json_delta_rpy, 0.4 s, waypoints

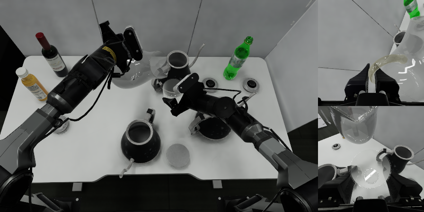R 359 -74 222, 56 60 -57, 74 -68 0, 67. L 463 83 363, 87 -26 -42, -49 -36 -79, 11. Camera -3 2 850, 45 -4 -89, 0 -100 4

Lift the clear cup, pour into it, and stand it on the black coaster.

{"right": {"position": {"x": 0.0, "y": -0.1, "z": -0.1}, "rotation": {"roll": 0.0, "pitch": 0.0, "yaw": -0.1}, "grip": 0.65}, "left": {"position": {"x": -7.2, "y": 38.0, "z": -23.0}, "rotation": {"roll": -19.2, "pitch": 8.4, "yaw": 6.1}, "grip": 0.00}}
